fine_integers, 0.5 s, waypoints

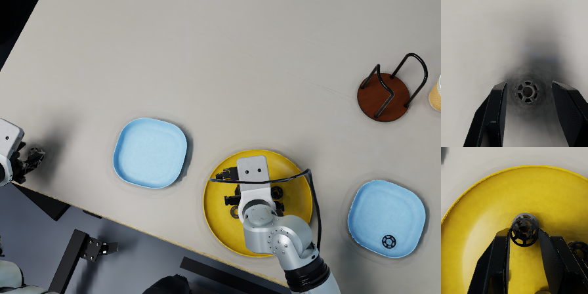R 312 36 41, 52 32 -79, 53 -85 0, 23. L 213 438 29, 65 -6 -76, -6 -100 2, 40. Camera 89 -7 1017, 27 12 -96, 41 -91 0
31247,3621,4116,-27065,-7854,-9194,2344,21279,43801,2868,29015,-806,10770,3960

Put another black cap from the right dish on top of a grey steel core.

31873,3781,3403,-27123,-7839,-9208,1338,21059,43735,1224,29143,-787,10633,4000
